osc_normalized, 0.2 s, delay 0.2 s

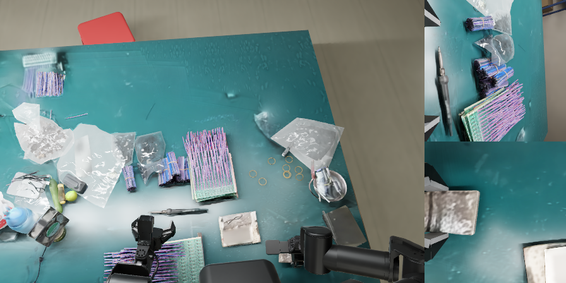R 229 -270 29, 0 -1 -100, 100 -5 0, 57. L 360 226 142, 81 -12 -58, -15 -99 1, 107. Camera 34 56 1385, 45 -3 -89, -6 -100 1

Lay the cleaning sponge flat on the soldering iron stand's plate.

[0.092, 0.278, 0.036, 0.005, 0.002, 0.039, 0.31, 0.000, 0.000, 0.000, 0.000, 0.000, 0.000, -1.00]
